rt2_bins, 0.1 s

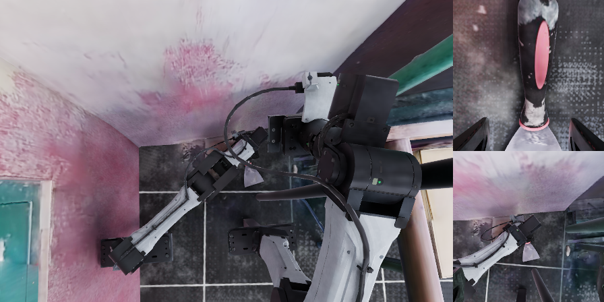R 279 -232 668, 48 2 -88, 2 -100 -1, 98. L 301 -196 58, -3 -9 -100, 23 -97 8, 60. Camera 160 -66 1132, 16 -5 -99, -8 -100 3

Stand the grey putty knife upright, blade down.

0 128 128 128 128 128 128 0 128 128 127 128 127 128 99
